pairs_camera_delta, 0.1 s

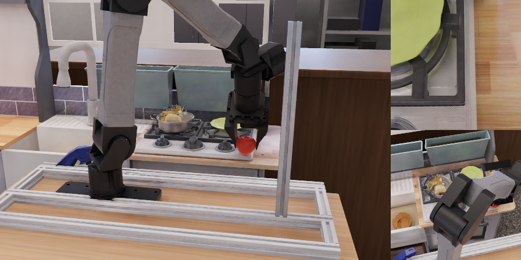R 118 33 982, 10 63 77, 98 7 -18, 44. Camera 379, 0 -94 -33

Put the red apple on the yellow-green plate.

position x=+0 y=+0 z=+0 grip=-14
